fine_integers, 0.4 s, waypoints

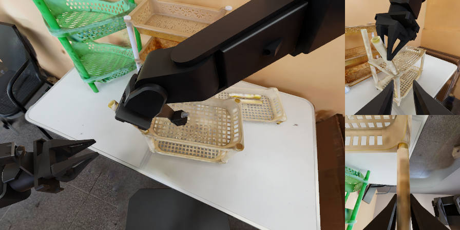R 401 133 266, 10 50 -86, -98 18 0, 18. L 321 205 261, 44 -90 -4, -90 -44 0, 29. Base. Camera 219 26 586, 50 0 -87, 0 -100 0
40125,13284,26594,-17195,20663,4670,1839,32140,20460,26107,15712,-9864,15076,2854,0,0,0

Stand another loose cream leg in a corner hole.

39930,12486,26683,-16423,19649,5702,0,32149,20457,26093,15719,-9865,15078,2904,0,0,3
